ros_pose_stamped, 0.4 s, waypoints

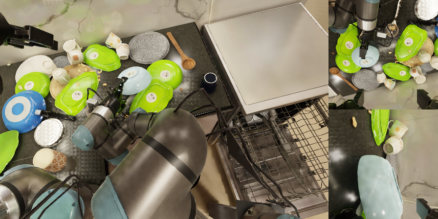R 480 240 89, 91 -22 -36, 36 -7 93, 88. L 378 357 436, 48 -2 -88, 2 100 -1, 88. Camera 77 -10 771, 41 10 -91, 11 -99 -6
right_pose: {position: {x: 0.4800, y: 0.2395, z: 0.0892}, orientation: {x: 0.645, y: 0.515, z: 0.347, w: 0.445}}
right_gripper: {position: 0.0876}
left_pose: {position: {x: 0.3781, y: 0.3571, z: 0.4357}, orientation: {x: 0.010, y: 0.968, z: -0.006, w: 0.249}}
left_gripper: {position: 0.0876}

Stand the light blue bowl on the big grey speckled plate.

right_pose: {position: {x: 0.5192, y: 0.2436, z: 0.1592}, orientation: {x: 0.567, y: 0.537, z: 0.431, w: 0.452}}
